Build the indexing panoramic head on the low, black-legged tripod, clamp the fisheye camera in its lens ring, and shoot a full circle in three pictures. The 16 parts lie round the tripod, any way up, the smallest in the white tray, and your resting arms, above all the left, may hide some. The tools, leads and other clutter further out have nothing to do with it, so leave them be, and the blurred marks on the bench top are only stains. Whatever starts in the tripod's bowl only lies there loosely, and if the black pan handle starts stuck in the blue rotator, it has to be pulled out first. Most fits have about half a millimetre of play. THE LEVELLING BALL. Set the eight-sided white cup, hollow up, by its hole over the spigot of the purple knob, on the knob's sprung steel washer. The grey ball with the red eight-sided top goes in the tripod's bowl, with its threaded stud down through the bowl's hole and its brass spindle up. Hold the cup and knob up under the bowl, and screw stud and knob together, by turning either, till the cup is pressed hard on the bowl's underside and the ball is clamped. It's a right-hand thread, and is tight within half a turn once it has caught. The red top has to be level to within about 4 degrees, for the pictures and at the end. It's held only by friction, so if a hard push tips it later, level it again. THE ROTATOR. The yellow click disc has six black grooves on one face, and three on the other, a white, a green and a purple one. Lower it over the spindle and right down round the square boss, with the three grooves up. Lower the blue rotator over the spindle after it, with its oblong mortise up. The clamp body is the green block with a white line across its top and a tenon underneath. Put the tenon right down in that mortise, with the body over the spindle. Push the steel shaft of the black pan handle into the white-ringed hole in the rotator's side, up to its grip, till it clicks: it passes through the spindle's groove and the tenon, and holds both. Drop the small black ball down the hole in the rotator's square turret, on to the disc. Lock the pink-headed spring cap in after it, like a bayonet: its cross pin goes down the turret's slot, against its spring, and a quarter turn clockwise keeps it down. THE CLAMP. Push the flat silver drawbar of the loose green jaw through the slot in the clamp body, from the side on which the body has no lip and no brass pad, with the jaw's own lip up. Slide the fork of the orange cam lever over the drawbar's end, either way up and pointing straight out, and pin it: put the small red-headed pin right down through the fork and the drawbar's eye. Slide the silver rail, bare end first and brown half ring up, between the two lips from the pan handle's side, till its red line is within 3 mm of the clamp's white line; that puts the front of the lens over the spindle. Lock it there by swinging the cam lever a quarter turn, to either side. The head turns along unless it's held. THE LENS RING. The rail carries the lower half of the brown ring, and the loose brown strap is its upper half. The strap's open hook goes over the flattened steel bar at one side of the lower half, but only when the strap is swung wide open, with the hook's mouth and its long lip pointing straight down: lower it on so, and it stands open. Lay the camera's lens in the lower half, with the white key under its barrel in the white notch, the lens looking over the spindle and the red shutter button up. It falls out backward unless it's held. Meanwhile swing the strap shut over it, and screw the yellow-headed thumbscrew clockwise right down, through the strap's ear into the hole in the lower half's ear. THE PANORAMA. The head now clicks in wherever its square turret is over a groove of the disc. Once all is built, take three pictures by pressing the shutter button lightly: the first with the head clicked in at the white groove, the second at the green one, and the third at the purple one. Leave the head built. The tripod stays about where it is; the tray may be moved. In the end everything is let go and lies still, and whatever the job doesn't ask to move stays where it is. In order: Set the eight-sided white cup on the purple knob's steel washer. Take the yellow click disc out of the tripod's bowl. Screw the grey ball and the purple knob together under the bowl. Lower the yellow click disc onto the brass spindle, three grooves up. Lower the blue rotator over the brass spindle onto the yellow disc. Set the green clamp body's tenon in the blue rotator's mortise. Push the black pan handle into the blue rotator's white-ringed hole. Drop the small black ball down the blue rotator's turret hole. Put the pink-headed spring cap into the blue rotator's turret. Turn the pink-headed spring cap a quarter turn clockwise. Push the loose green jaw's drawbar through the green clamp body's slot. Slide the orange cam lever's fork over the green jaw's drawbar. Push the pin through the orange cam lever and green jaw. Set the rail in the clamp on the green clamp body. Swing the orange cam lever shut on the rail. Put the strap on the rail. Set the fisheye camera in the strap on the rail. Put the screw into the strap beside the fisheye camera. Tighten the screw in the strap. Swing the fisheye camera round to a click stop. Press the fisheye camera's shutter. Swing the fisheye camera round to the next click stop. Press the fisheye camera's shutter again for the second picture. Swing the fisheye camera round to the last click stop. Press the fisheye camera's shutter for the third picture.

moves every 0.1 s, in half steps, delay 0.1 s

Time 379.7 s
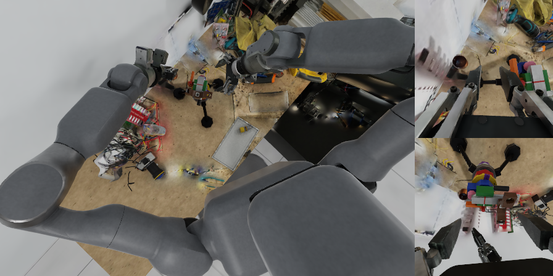C584 R509694327447584508495506400088e623583296 L470707345530581551592488464030e419603232

L466534494520506505500e455570455
L461532491520504505500e457570449
L461528489522504507500e460570443
L457524485525504508500e466568436
L455522479525504508500e471566430
